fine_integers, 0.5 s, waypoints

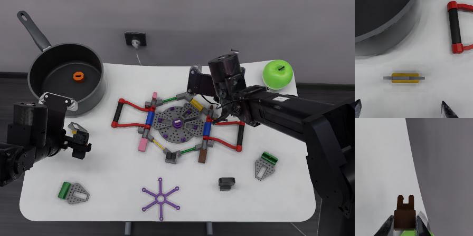R 482 -155 86, 70 -8 -71, 70 -13 70, 19. L 333 236 77, 55 -16 -82, -27 -96 0, 71. Camera 19 -13 841, 42 -2 -91, 0 -100 2
48152,-15531,8600,18972,16108,7001,1910,33310,23587,7674,28912,-3961,9103,7071

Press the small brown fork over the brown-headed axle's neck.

46826,-14343,9341,15517,19538,4825,0,33317,23578,7682,28909,-3959,9103,7186
